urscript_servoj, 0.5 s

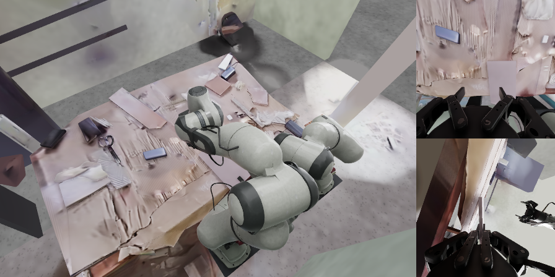R joints 84 52 20 -133 -88 71 71, 169 63 46, 99 12 7, -11 36 93, 9. L joints 10 -28 -27 -147 -14 121 -9, 373 183 259, 0 -1 -100, 1 -100 1, 88. Camera -126 472 1154, 47 -31 -83, -56 -83 0
servoj([1.4717, 0.9020, 0.3515, -2.3259, -1.5362, 1.2330, 1.2325]) # right
rq_move(230) # right
servoj([0.1672, -0.4843, -0.4677, -2.5723, -0.2396, 2.1075, -0.1543]) # left
rq_move(0) # left

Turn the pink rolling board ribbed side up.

servoj([1.4137, 0.7600, 0.4131, -2.4536, -1.4733, 1.2777, 0.8696]) # right
rq_move(255) # right
rq_move(1) # left
